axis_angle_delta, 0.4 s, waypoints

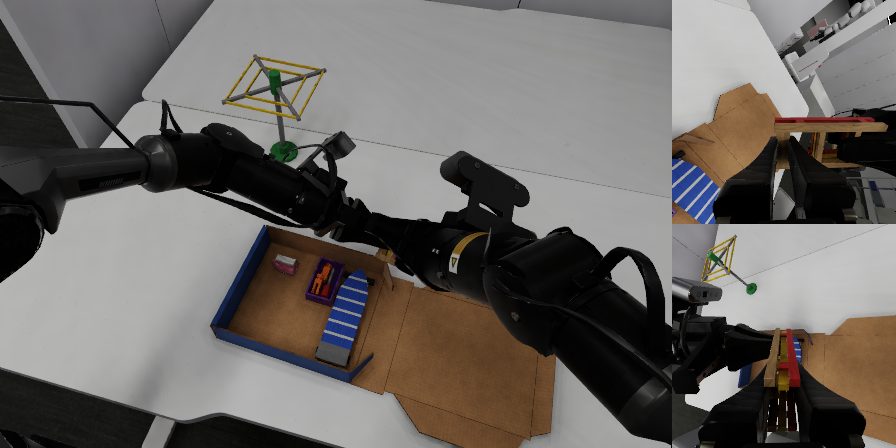R 310 -72 243, 53 39 -75, 3 -89 -45, 20. L 347 -33 198, 1 -90 -43, -55 -37 75, 12. Camera 5 -61 689, 57 15 -81, 25 -97 0

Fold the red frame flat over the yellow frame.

right position: 0.0 0.0 -0.1; rotation: 0.34 0.93 -0.13 0.1; gripper: 3.3
left position: 0.2 0.1 -0.1; rotation: 0.15 0.33 0.93 1.3; gripper: 0.0
